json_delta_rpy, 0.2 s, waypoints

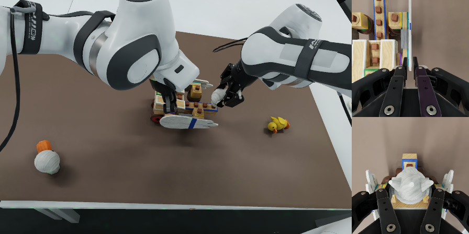R 460 -239 132, 0 26 -96, -100 0 0, 57. L 378 -77 174, 1 -30 -96, -100 0 -1, 12. Camera 8 11 714, 52 -15 -84, -2 -99 16

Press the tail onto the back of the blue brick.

{"right": {"position": {"x": 2.0, "y": 0.2, "z": -1.8}, "rotation": {"roll": -0.1, "pitch": 0.3, "yaw": 0.0}, "grip": 0.20}}
